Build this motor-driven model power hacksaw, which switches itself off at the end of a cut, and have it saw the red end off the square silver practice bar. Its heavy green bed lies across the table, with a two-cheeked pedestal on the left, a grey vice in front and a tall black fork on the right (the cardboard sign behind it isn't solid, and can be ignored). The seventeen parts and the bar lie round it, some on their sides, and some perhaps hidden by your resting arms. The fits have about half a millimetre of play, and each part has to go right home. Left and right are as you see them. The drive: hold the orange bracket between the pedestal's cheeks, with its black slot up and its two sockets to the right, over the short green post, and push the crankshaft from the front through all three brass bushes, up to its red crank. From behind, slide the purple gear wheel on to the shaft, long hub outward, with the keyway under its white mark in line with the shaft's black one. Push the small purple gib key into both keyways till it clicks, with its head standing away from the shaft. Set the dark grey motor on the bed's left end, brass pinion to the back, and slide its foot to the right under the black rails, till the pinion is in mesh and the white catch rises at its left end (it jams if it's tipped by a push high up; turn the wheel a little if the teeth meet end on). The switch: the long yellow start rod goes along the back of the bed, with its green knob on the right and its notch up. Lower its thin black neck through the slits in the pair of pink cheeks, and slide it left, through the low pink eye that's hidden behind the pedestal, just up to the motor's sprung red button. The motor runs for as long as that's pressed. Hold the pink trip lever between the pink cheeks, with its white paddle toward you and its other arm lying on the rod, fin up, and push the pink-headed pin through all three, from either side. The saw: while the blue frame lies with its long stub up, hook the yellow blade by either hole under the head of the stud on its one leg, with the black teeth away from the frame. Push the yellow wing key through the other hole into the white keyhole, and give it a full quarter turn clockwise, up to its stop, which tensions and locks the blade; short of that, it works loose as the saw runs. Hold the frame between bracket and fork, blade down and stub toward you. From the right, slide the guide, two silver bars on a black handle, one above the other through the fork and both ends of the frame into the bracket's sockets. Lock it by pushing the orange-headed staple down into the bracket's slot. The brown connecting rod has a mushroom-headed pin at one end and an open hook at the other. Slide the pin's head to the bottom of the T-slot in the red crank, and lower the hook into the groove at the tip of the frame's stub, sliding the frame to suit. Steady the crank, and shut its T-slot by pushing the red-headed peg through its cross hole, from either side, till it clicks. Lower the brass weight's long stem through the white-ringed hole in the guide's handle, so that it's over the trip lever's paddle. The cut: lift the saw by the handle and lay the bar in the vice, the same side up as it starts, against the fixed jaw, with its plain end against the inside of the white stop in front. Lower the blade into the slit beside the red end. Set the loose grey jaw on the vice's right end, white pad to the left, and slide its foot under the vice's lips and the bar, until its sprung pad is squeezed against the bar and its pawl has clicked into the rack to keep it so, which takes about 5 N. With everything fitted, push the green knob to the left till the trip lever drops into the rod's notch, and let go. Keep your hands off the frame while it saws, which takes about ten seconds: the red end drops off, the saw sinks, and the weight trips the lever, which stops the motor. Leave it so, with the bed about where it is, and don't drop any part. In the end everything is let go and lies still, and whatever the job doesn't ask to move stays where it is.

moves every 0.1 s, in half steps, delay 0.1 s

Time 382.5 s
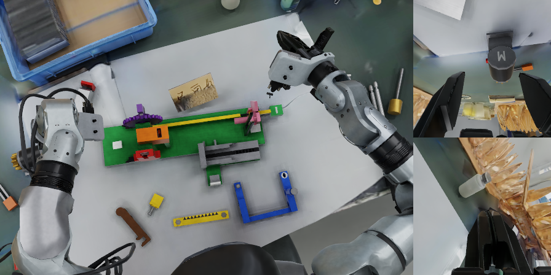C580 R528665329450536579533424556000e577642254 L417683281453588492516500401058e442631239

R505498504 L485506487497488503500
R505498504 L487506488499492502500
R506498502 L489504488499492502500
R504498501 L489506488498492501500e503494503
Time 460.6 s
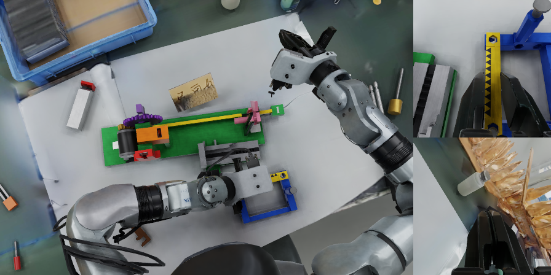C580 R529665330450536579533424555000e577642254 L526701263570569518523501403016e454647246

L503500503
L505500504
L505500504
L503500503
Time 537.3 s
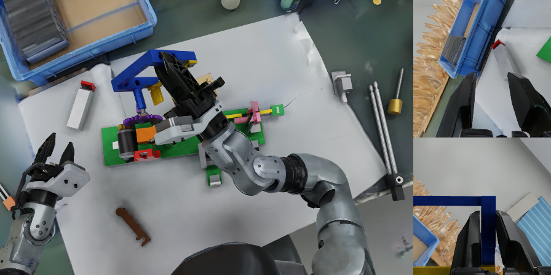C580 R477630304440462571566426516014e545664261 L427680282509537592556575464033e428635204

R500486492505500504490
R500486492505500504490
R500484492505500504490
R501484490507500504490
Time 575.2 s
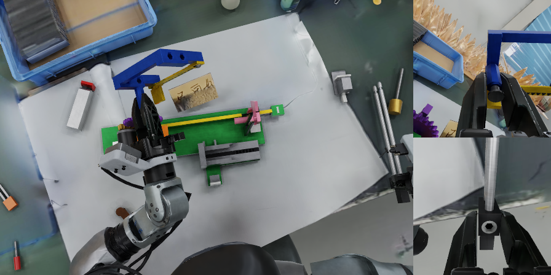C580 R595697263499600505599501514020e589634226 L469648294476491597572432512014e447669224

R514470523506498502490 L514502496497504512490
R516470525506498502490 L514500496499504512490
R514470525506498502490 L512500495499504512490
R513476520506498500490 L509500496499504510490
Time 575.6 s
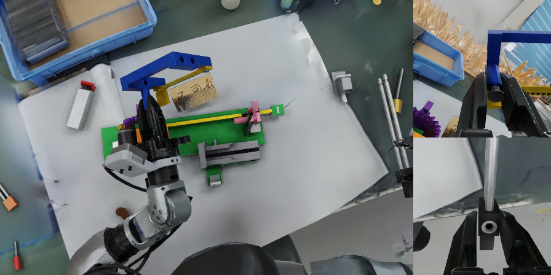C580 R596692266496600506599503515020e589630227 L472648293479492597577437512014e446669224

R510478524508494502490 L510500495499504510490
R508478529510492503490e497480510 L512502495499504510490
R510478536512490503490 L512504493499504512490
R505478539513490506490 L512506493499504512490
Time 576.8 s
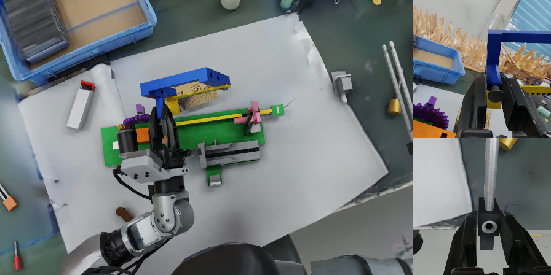C580 R598684279486597520595507531020e588625232 L477651290489491599589456506014e443667223

R498492529510486503490 L512514489497506516490
R496492530509482505490 L514518487497506518490
R492490535513480506490 L515522485496508520490
R496492530511482505490 L512522487495506517490
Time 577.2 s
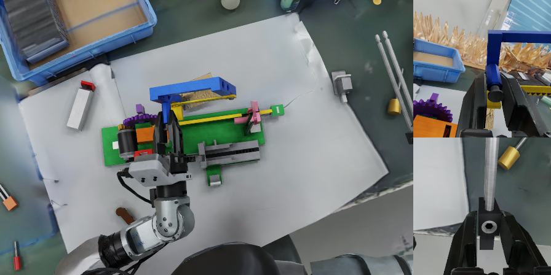C580 R598682285481595525590507542020e587625235 L480654288494492600594466503014e442666221

R492494527509480505490 L511524484495506517490
R490494528510478503490 L513528483494508519490
R490496526510478503490 L512532481494508521490
R494498521508482502490 L511526484495506517490
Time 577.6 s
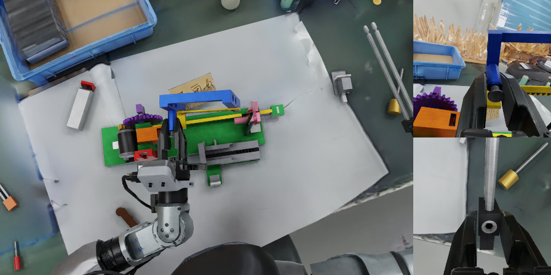C580 R595681290475593528585507552020e586625238 L482657286499494600597476500014e441665220

R495496517506482500490 L509526484496506515490
R498498514505480497490 L507528483496506515490
R496500515505480497490 L507532481495506517490
R495498517505478497490 L507530481495508517490
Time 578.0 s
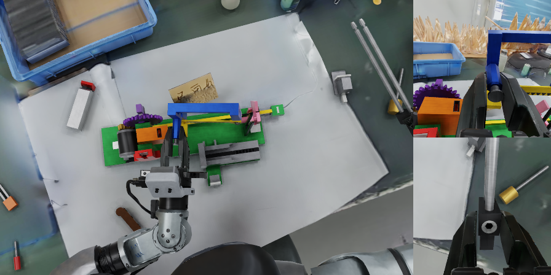C580 R593680294470591530578506562020e585627240 L483662283504496600599487496014e439665217

R497500512504480495490 L506532481495508517490
R499498512504480495490 L504534480496506515490
R497498512504480495490 L506534481496506515490
R494496513505480497490 L503534482496504515490
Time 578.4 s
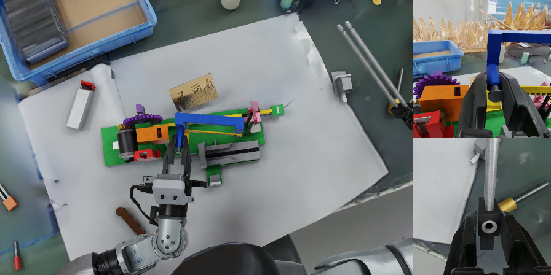C580 R591681297466590528568503573020e585631243 L485667280510499600600498490014e438664215

R498498508503484497490 L500528485494502513490
R497496510504484495490 L499530487495502509490
R495494511504482495490 L499532489496502507490
R492496512504478495490 L497538489496502507490
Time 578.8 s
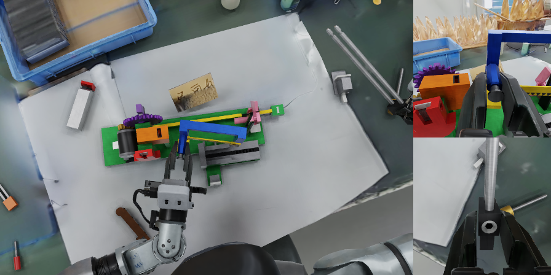C580 R589681298465590527562501579020e584633245 L485671278512502599599504488014e438664213

R493496510504478495490 L497536489498502508490
R498496508502484494490 L497528489498502506490
R493498509502476492490 L498516493
R485498515505466491490 L499506496
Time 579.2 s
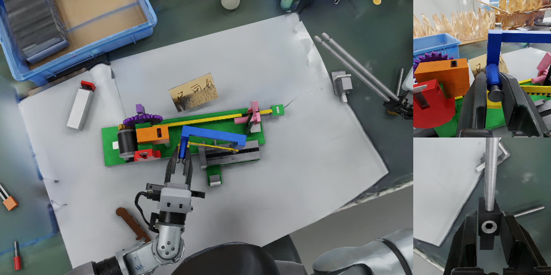C580 R588681300463590524552499585020e583635248 L485676277514503599599509486014e438665212

R484502512504458487490 L499506496
R486504506501456484490 L499504496
R487508502497456480490 L499504498
R487510501497456480490 L499504498
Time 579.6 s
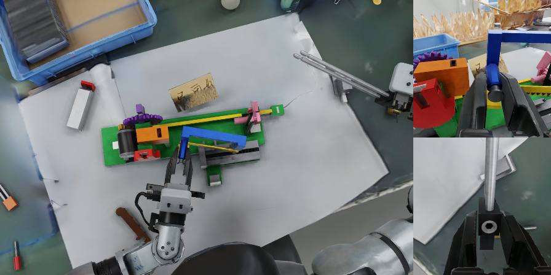C580 R583682303464592516527494596020e579637253 L485676277514503599599509485014e438665211

R487512494495458480490 L499504498
R488514492493460479490 L499504498
R491506495496472484490 L497504497
R488504499498478487490 L499504498
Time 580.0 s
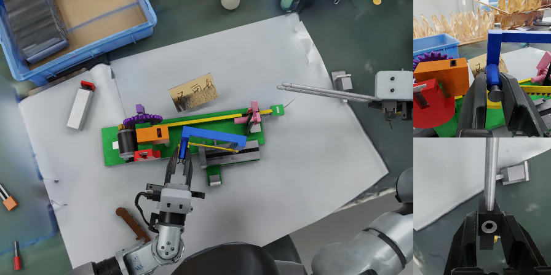C580 R581685301470595506506495600020e576638256 L485676277514503599599509485014e438665211

R488504497497482489490 L499504498
R486504498499482489490 L497504497
R488502499499484489490e503482497 L497504497
R490500499500488492490e502480499 L499504498
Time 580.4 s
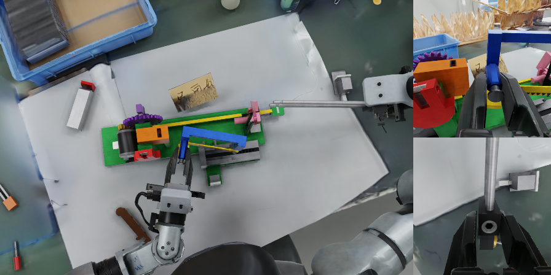C580 R579687300476597501494498600020e577638256 L485676277514503599598509485014e438665211

R487500501501492496490 L497504497
R486504498 L497504497
R490500499501496498490 L499504498
R489498501 L499504498
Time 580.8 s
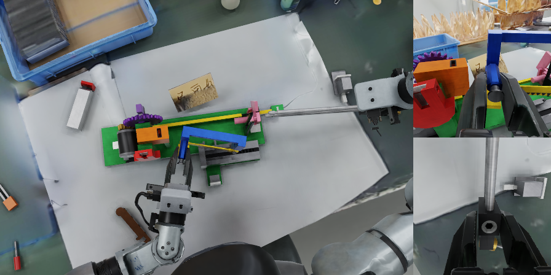C580 R577689299480598498489500599020e578636255 L485676277514503599598509485014e438665211

R491496504 L497504497
R493496502 L499504498
R493496502502498499490 L497504497
R493496502 L497504497
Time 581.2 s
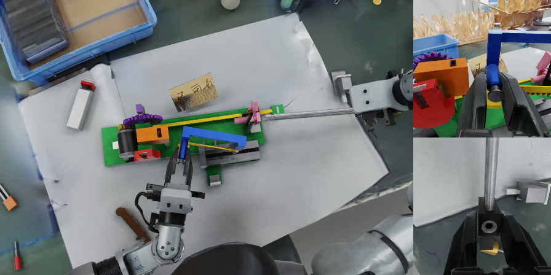C580 R576690298481598497488500599020e578636254 L485676277514503599598509485014e438665211

R493496502 L497504497
R496496501502498499490e499482502 L497504497
R493496502e499482502 L497504497
R494498500 L499504498
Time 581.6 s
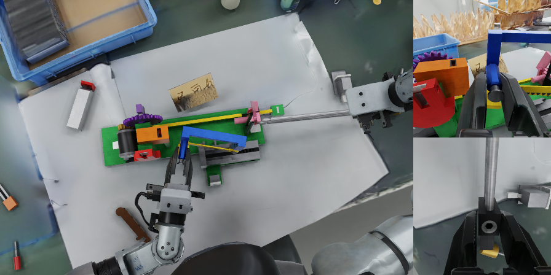C580 R575690298482598497486500599020e579635254 L485676277514503599599509485014e438665211

R494500500500498500490
R493496502
R495496503
R494494505
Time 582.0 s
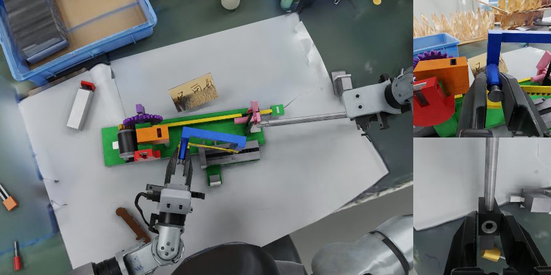C580 R574691297482598496485501599020e579634254 L485677277514504599599509486014e438665211

R500492506
R500492506
R502492507
R502492507
R502490507
R500490506
R500492506
R500492506
R500490506
R500490506
R500492506
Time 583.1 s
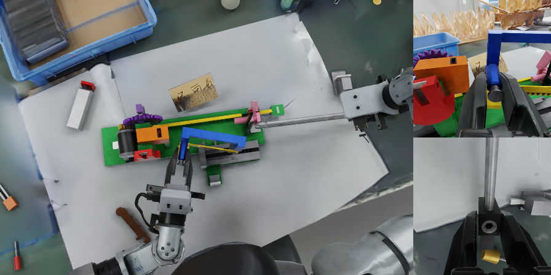C580 R573692297482598496485501599020e579634254 L485677277514504599599508486014e438665211

R502492507
R502490507
R503490505
R500492506
R500492506
R500492506
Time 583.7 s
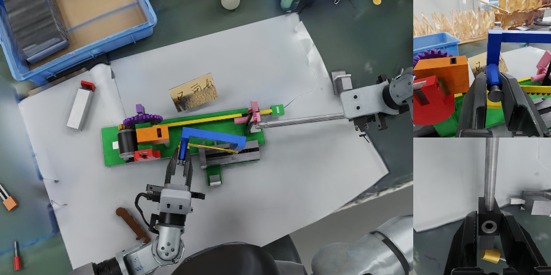C580 R573692297482598496485501599020e579633253 L485677277514504599599508486014e438665211

R500492506
R500492506
R500492506
R500492506
R500492506
R500492506
R500492506
R499494504
R499494504
R498492506
R498490508502498501490
R500490508
